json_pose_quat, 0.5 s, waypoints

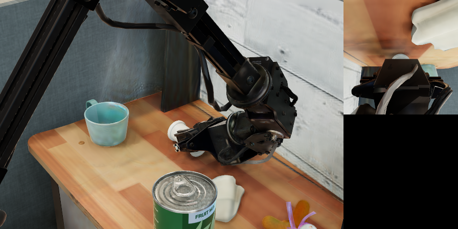R 332 173 24, -14 81 -56, -99 -16 2, 26. Camera -10 -349 431, 44 74 -51, 86 -51 0
{"arm": {"position": [0.332, 0.173, 0.024], "rotation": [0.297, -0.671, 0.576, 0.360], "gripper": 0.026}}

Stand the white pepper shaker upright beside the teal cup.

{"arm": {"position": [0.332, 0.178, 0.045], "rotation": [0.266, -0.749, 0.536, 0.284], "gripper": 0.000}}
